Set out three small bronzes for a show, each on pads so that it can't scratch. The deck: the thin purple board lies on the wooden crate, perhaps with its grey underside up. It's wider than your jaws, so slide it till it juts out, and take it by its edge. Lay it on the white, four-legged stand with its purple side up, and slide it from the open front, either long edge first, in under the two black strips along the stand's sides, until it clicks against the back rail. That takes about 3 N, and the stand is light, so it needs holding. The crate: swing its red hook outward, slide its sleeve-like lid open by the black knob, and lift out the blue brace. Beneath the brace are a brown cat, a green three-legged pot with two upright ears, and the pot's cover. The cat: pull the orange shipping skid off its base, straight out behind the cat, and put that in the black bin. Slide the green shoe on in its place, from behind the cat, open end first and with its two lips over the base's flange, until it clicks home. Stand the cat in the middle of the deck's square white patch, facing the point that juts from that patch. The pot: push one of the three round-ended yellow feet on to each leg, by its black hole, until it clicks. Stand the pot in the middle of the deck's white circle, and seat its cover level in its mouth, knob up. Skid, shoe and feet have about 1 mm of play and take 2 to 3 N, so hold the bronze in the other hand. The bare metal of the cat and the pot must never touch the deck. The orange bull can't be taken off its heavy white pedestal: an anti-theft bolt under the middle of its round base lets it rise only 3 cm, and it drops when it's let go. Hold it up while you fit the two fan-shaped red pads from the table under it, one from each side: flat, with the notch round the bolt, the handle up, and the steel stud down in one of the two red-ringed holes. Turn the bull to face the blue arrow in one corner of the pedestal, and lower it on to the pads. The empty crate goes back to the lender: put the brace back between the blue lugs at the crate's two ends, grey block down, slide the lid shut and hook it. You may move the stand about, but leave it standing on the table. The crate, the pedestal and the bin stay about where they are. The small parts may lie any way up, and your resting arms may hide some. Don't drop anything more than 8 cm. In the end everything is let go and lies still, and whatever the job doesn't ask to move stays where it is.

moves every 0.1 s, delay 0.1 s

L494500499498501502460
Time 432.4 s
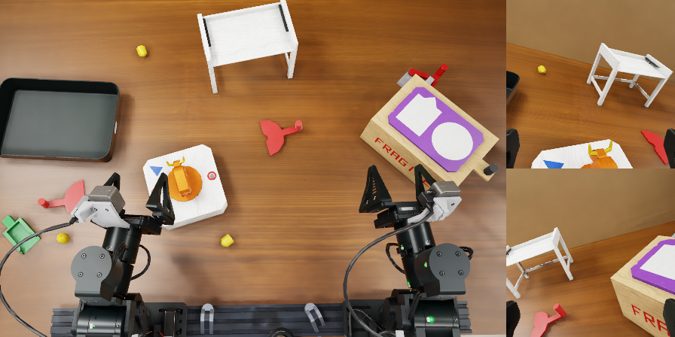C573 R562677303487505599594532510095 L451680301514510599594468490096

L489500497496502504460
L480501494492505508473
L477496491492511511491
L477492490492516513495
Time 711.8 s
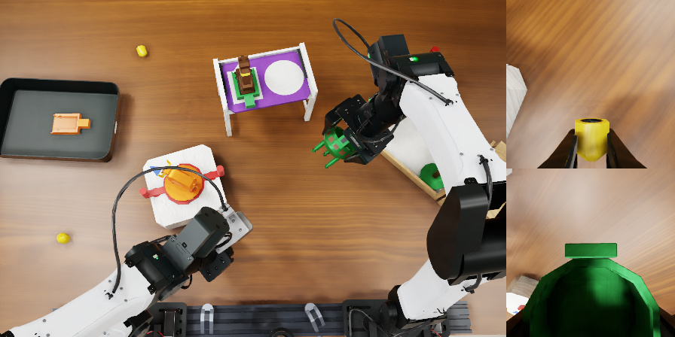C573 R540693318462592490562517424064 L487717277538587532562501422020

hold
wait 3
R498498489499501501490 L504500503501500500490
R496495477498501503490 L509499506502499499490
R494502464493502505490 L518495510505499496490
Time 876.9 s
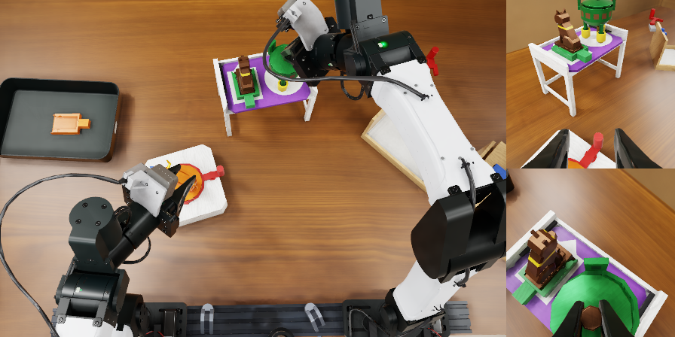C573 R515668354445570545563500578013 L472675300557530577580500441031

R501508497
R501511497
R501511497
R500508501499500499490
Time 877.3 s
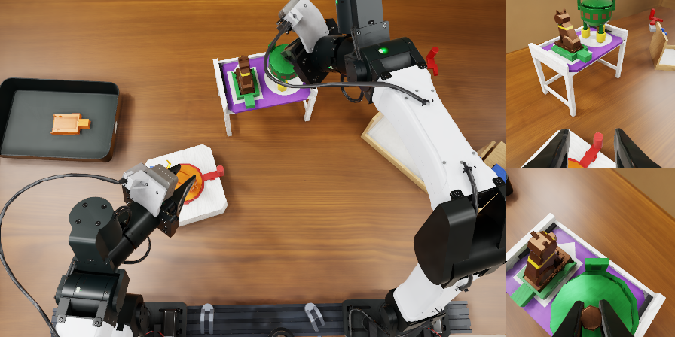C573 R515668354444568547563499578013 L472675300557530577580500441031

R499504504
R499505504
R500504504
R500504504
R500504504
R499504504
R499504504
R500504504
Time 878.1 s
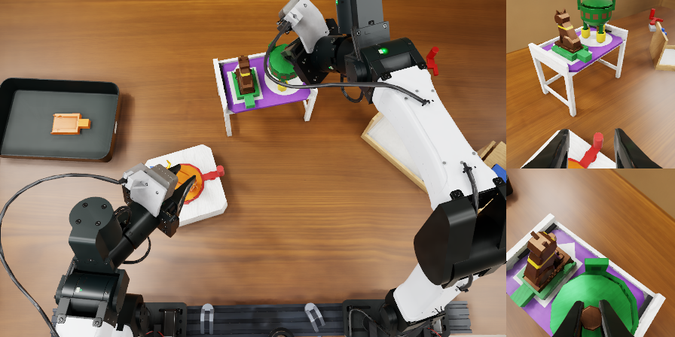C573 R515668354444568547563499578013 L472675300557530577580500441031

R500503503
hold
hold
hold
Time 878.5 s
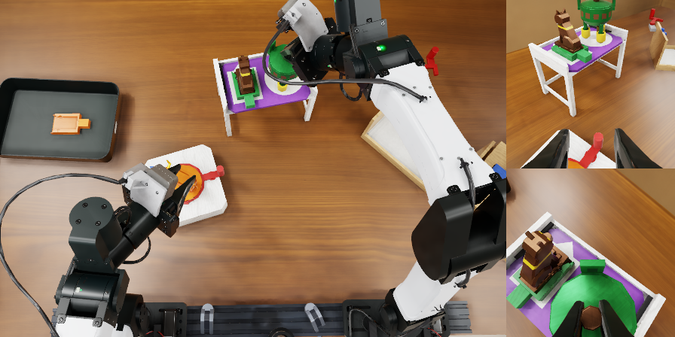C573 R515669355445569546563499577013 L472675300557530577580500441031

R500500500501500500516
R500500500501500500516
R500500500501500500512
hold
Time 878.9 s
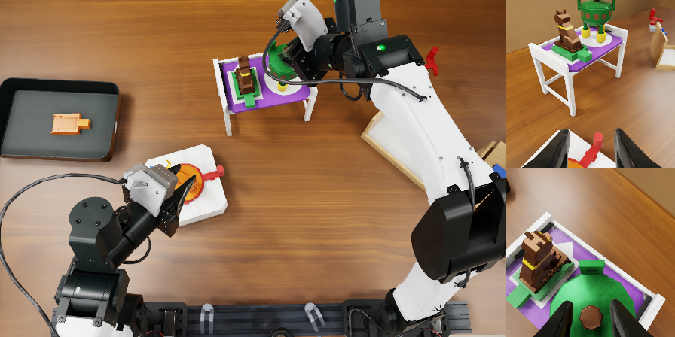C573 R515669355445569546563499577027 L472675300557530577580500441031

hold
hold
R510498499500502500500
R518495498499503500500
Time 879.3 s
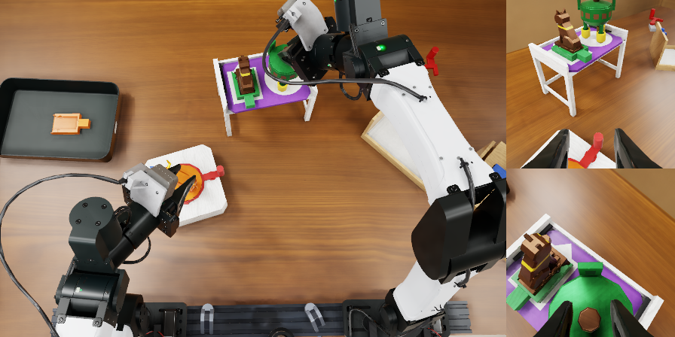C573 R515669355445569547563499577027 L472675300557530577580500441031

R521489492
R522482486
R517473481501499500500
R512468478503497501500
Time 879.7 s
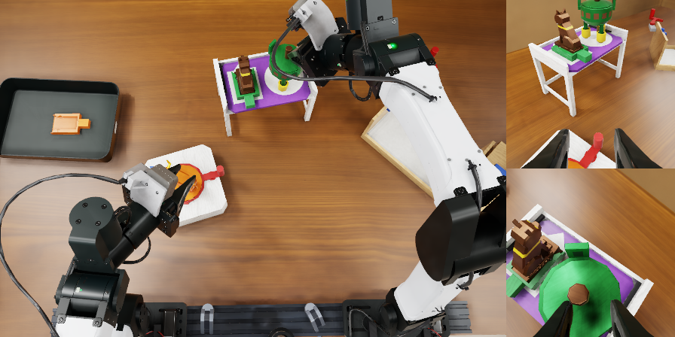C573 R520668354447571547566500575027 L472675300557530577580500441031

R507474485503497502500
R503481490503497502500
R501488493502498502500
R501489494501498502500
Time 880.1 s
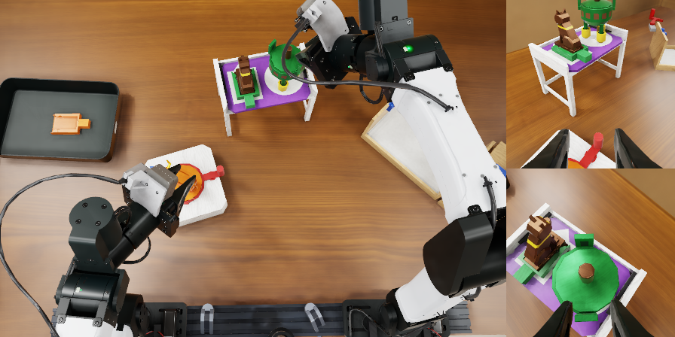C573 R522663351447570547565498576027 L472675300557530577580500441031

R501490494
R501489494501498502500
R501489495502498502500
R500491497
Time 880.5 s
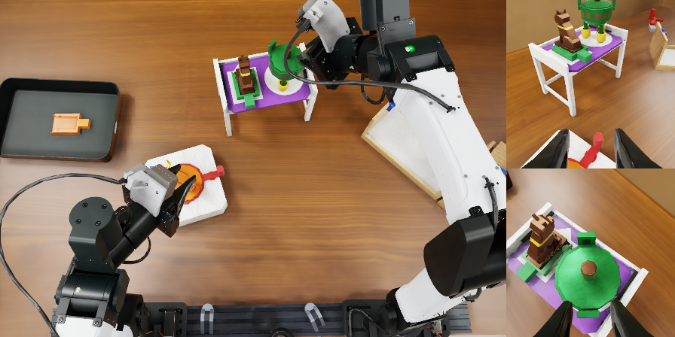C573 R522662350446570547564499576027 L472675300557530577580500441031

R500495498
hold
hold
hold
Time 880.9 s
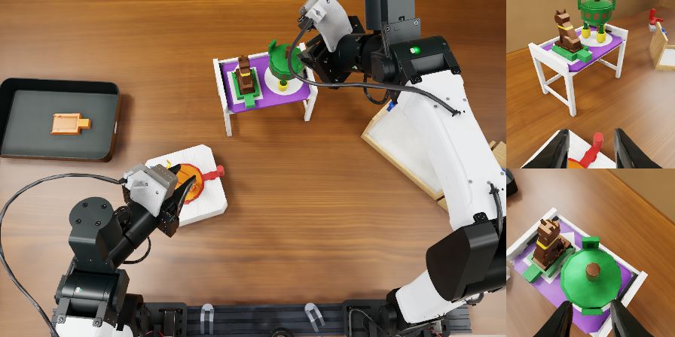C573 R522660350444568547563499577027 L472675300557530577580500441031

R507507497498501499524
R514514493496501499524
R527514489496501498512
R535514485496500498500
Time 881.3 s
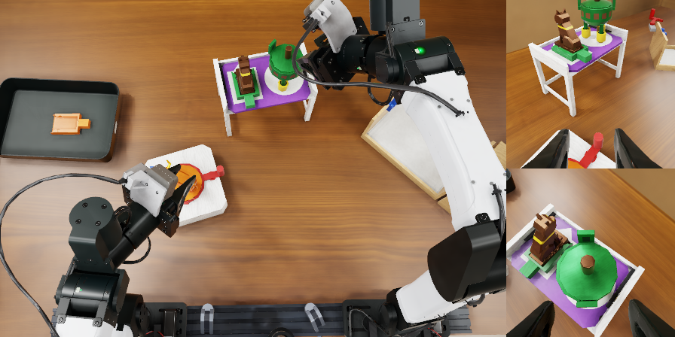C573 R525661349445569547564500576051 L472675300557530577580500441031

R527509488
R527507487499498499500
R529510483498498498500
R535512482497498498500
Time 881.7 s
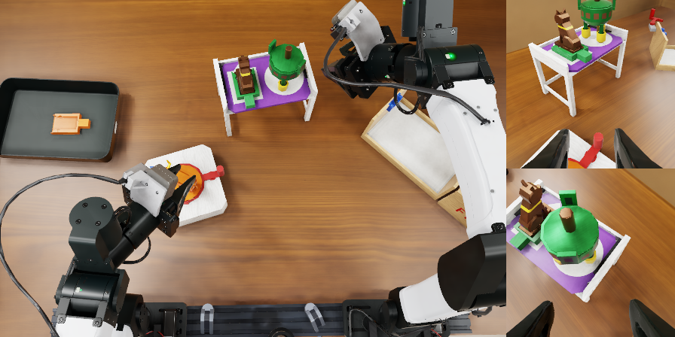C573 R537662345447571546566500575051 L472675300557530577580500441031

R536511482497498498500
R535511481498498498500
R535511480498498498500
R534511479498497498500
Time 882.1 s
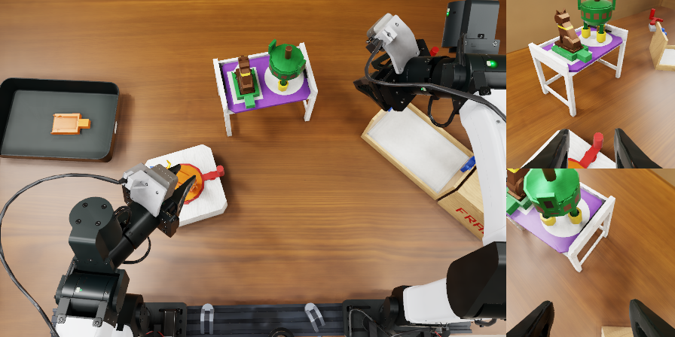C573 R551664340449574544567502574051 L472675300557530577580500441031

R534511479498497498500
R533512480498497497500
R533512479498497497500
R533512478498497497500
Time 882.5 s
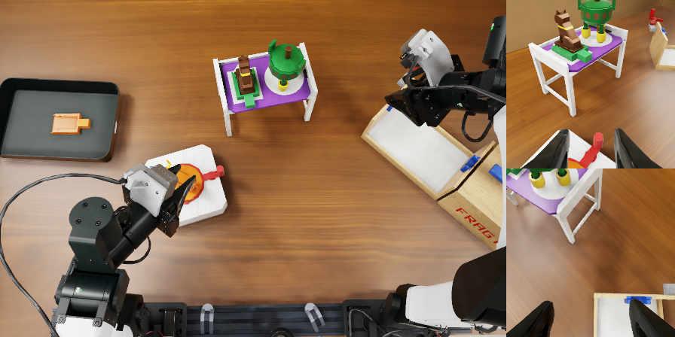C573 R564666333452577543568503573051 L472675300557530577580500441031

R533513478498497497500
R533515480497497497500
R534517483497497496500
R535518485496497495500
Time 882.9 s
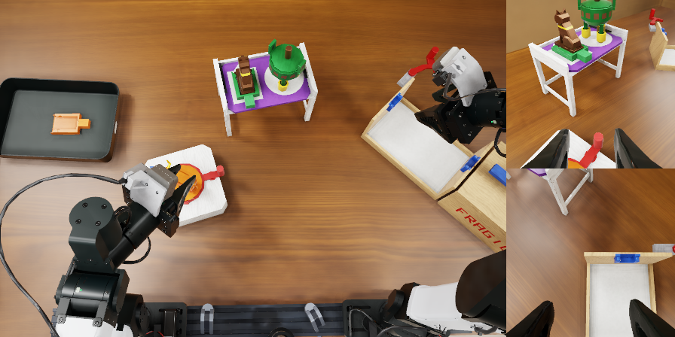C573 R577668326455579541569502572051 L472675300557530577580500441031

R528518490496497496500
R529518489495497496500
R533516485495498496500
R539515481495498495500
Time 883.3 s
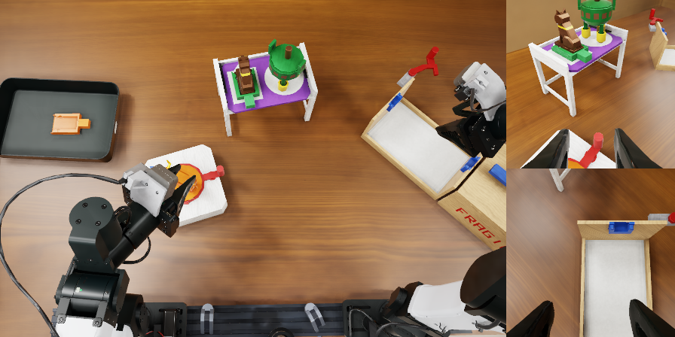C573 R586670321456581538569503572051 L472675300557530577580500441031

R529513488497497495500
R528514488497497495500
R530515483496497496500
R538516478494499496500
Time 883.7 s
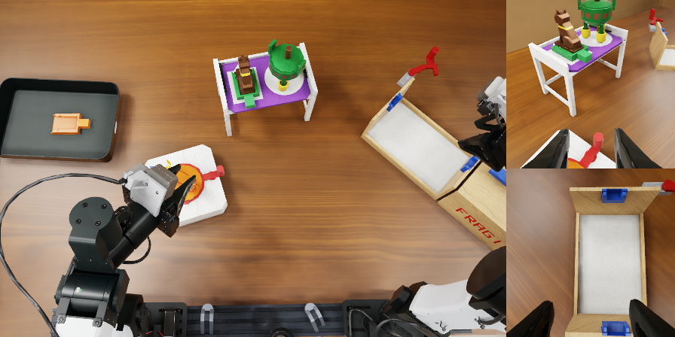C573 R595672315459583537569503572051 L472675300557530577580500441031

R528514486495498496500
R528515486495497495500
R530515482495497496500
R537517476494499496500
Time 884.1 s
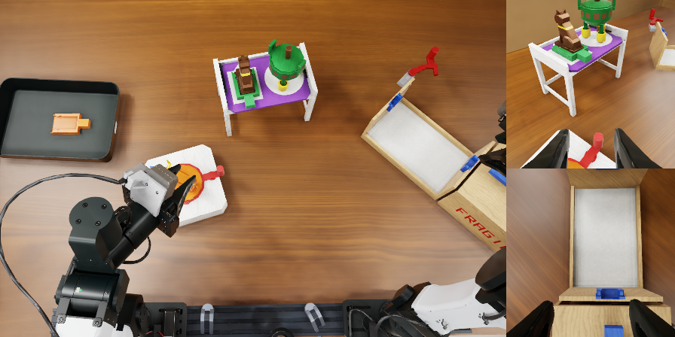C573 R604674309462586535570502571051 L472675300557530577580500441031

R527515483495498497500
R526515483494497497500
R529514481494497497500
R533516478494498496500
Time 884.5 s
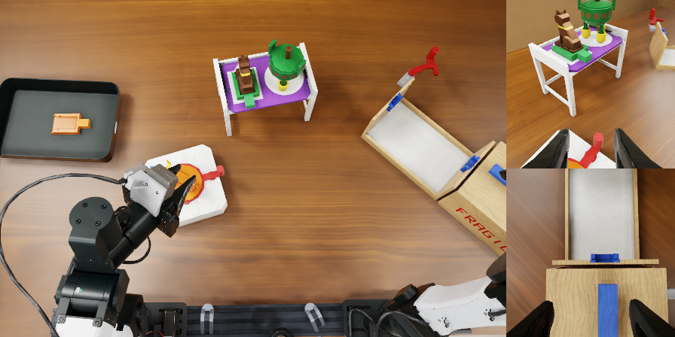C573 R613676302464587533571502571051 L472675300557530577580500441031

R527516481494498497500
R522512484495498497500
R520509487496498497500
R519507487496498498500
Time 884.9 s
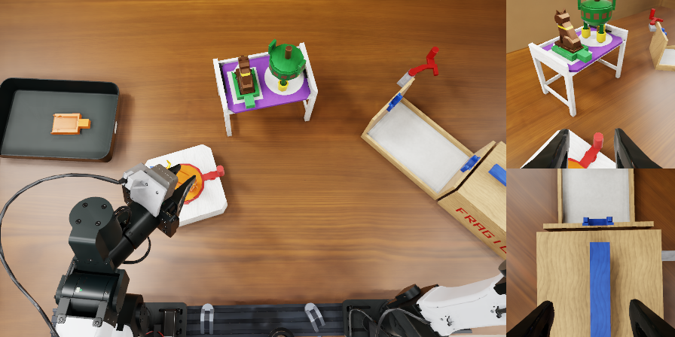C573 R621678297468589531571501570051 L472675300557530577580500441031

R516508489496498498500
R513509491496498499500
R511509492496499499500
R511509493497499500500
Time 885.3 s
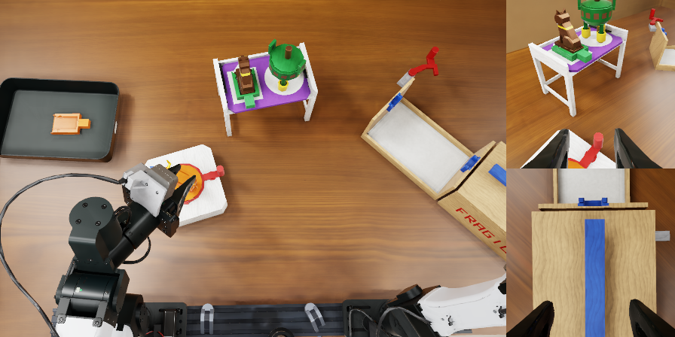C573 R626677294471590531571499570051 L472675300557530577580500441031

R511509492496499500500
R511509493496499500500
R509509494496499500500
R507509495496499501500
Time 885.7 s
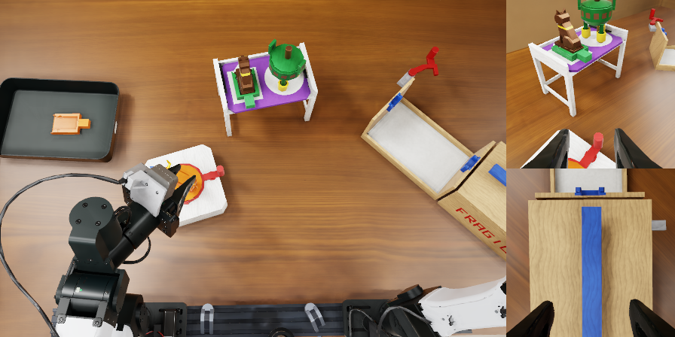C573 R628677292472591532571497570051 L472675300557530577580500441031

R505509497496499501500
R504510498496499501500
R504510498496500502500
R504510498496500502500
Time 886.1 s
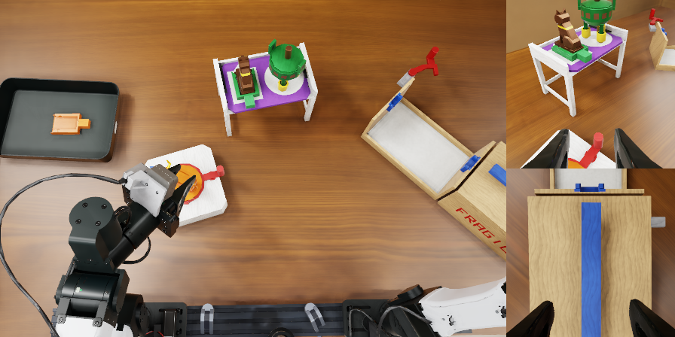C573 R629677292473591531571497571051 L472675300557530577580500441031

R503508498497500501500
R502504498
hold
hold
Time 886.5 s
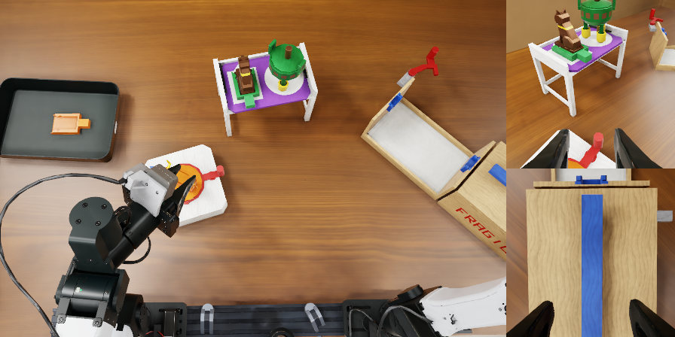C573 R629679291471592528570500571051 L472675300557530577580500441031

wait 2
R493502505501500500500
R487503509502499500500
R484511511
R482515511
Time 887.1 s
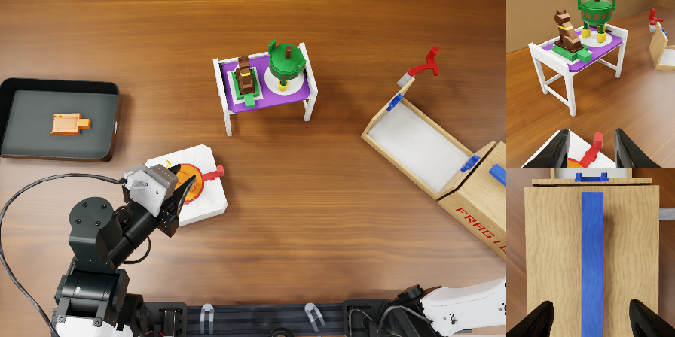C573 R629681291471592528570500571051 L472675300557530577580500441031

R482516511
R482516510502501501500
R483513510503502501500
R484511509502502502500
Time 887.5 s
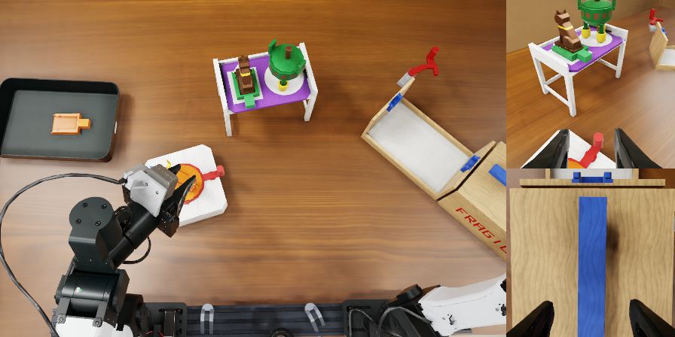C573 R627688294472592528570500572051 L472675300557530577580500441031

R485507508503501502500
R485506509503501501500
R486504508503500501500
R487501507503500501500
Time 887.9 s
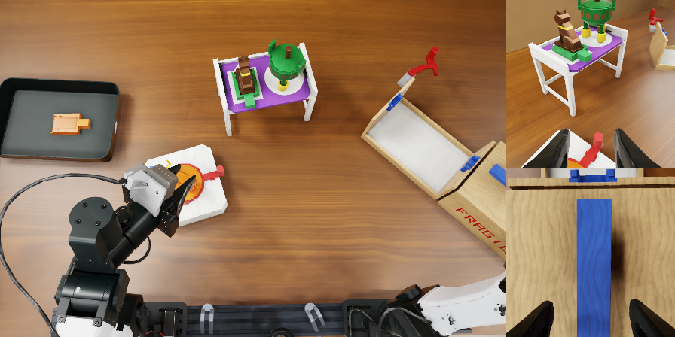C573 R625693295472592528570500571051 L472675300557530577580500441031

R494499504502501501500
R498500502
R500500502
R499500503
R499500503
R499500503
R499500503
R499500503501500501460
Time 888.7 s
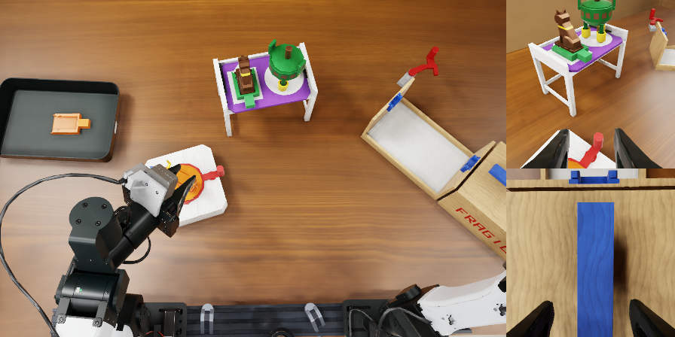C573 R625694295471592527570501571051 L472675300557530577580500441031

R499500503501500501460
R499500503501500501478
R499499503501500501489
R499499503501500501489
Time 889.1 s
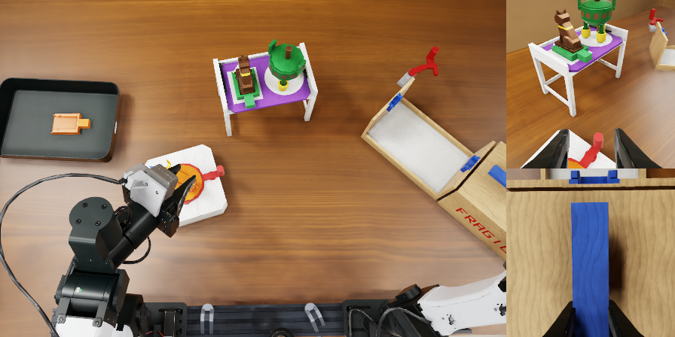C573 R625694295471592527570501571020 L472675300557530577580500441031

R499499503501500501489
R498493502
R498486501
R499486501
